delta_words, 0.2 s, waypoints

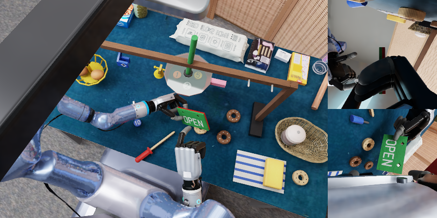R 103 875 201, 26 65 71, -38 -61 70, 90, tips -23 52 137, -29 161 135, -29 83 76, -47 87 73, -63 88 64. L 78 966 327, 78 -10 -62, 62 23 75, 10, tips 31 92 130, 36 122 128, 36 85 76, 53 87 71, 70 91 66. Camera 1083, 0 94 35, 100 0 0

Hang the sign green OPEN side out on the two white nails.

R right 11 down 7 away 15 tipaway 3 cw 5 tipright 7 open 8t500501500i500499500 L right 34 up 17 near 29 tipnear 8 tipright 3 close 10t500500500i500500500
